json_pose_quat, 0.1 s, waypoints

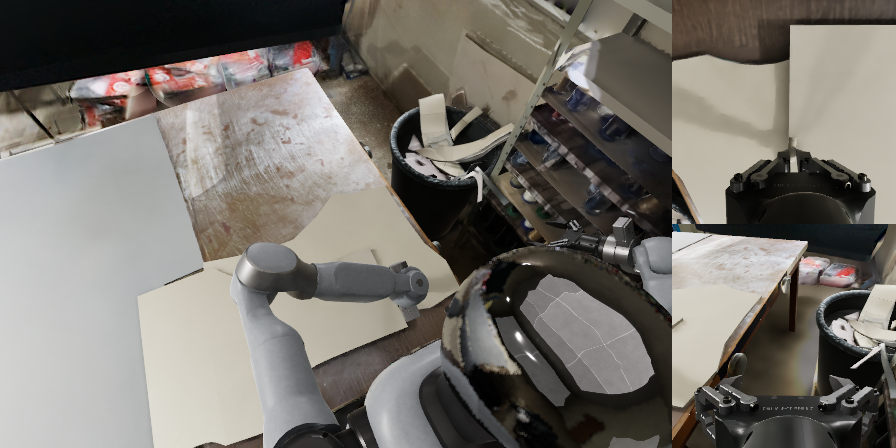R 280 -589 185, 78 24 -58, 28 -96 -1, 102. L 368 -159 34, 37 -18 -91, 8 98 -16, 9. Camera 0 189 1119, 50 -23 -84, -42 -91 0
{"right": {"position": [0.280, -0.589, 0.185], "rotation": [0.070, -0.880, -0.125, -0.453], "gripper": 0.102}, "left": {"position": [0.368, -0.159, 0.034], "rotation": [0.191, 0.022, 0.978, -0.086], "gripper": 0.009}}

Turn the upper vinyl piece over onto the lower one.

{"right": {"position": [0.280, -0.590, 0.185]}, "left": {"position": [0.364, -0.168, 0.104], "rotation": [0.186, 0.002, 0.968, -0.170], "gripper": 0.000}}
